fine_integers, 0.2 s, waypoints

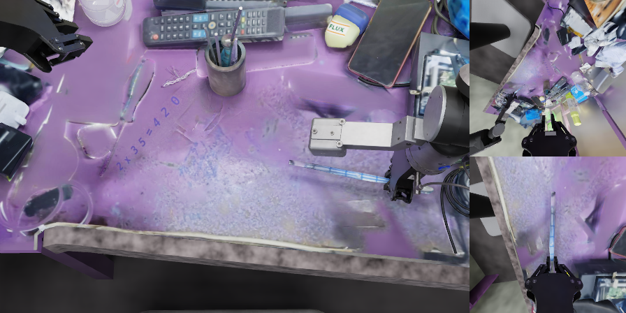R 370 -227 37, 1 2 -100, 98 -21 1, 9. L 434 159 343, 30 -41 -86, 80 60 -1, 15. Camera 151 9 851, 30 -1 -95, -1 -100 1
37043,-22719,3674,-24384,-19695,-264,947,43430,15927,34255,11881,23671,-3345,1478

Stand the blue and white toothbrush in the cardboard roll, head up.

37640,-21114,7058,-23202,-21416,-1709,0,43451,15945,34270,11872,23674,-3351,1420
